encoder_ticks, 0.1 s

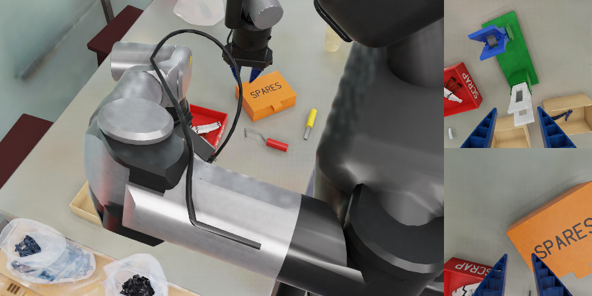R joints -36 -78 48 -107 -64 71 24, 336 -355 95, 11 -9 -99, -95 -31 -7, 28. L joints -101 28 -92 -80 -80 -67 31, 384 -20 166, -1 -3 -100, 23 97 -3, 45. Camera 85 414 937, 22 -53 -82, -92 -38 0
1635,1161,2598,827,1322,2857,2322,28,895,2368,997,1138,1133,1283,2397,45

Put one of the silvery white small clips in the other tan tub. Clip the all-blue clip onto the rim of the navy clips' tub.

1586,1204,2611,883,1353,2868,2241,28,903,2400,1003,1079,1120,1301,2479,46
